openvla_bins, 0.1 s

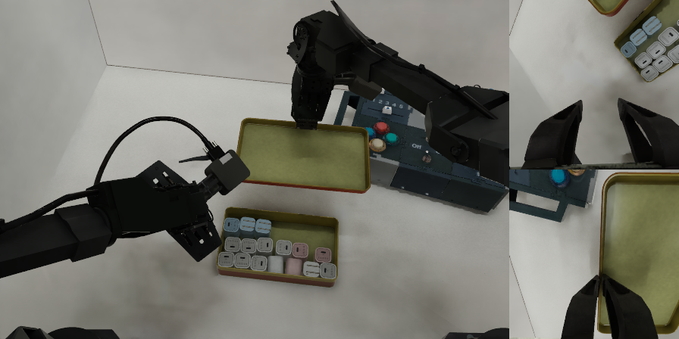R 89 -87 830, 0 57 82, -11 82 -56, 2. L -119 69 731, -13 11 99, 60 80 -1, 47. Camera 820, 0 -57 -82

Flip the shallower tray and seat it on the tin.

128 128 128 128 128 128 0 137 128 128 140 128 136 175
